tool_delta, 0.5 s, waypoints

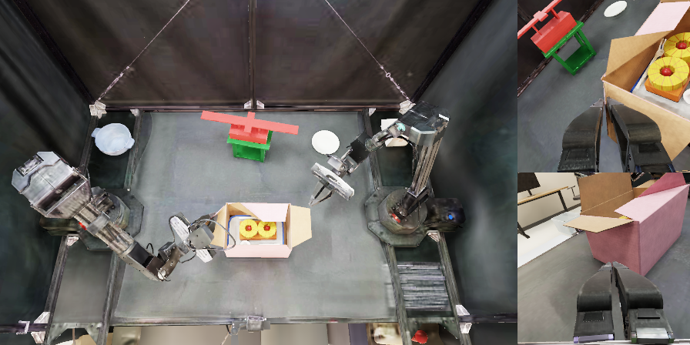R 175 939 331, -69 8 -72, -70 17 69, 0. L -120 896 273, 54 39 75, 64 40 -66, 2. Camera 1033, 1 91 42, 100 -1 0

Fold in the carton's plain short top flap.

R501480555500500501500 L500500500500500500498
